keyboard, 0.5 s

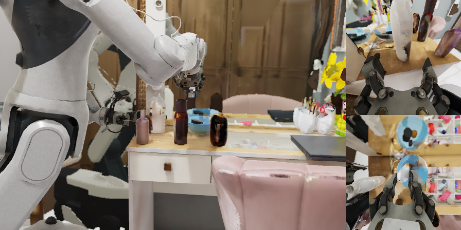R 78 182 1323, 8 74 67, 99 -1 -12, 30. L -131 298 1323, 95 3 -31, -31 0 -95, 100. Camera 345, 0 20 98, 100 -1 0

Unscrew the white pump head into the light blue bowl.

R> d46 f37 w7 e18 x30 L> r1
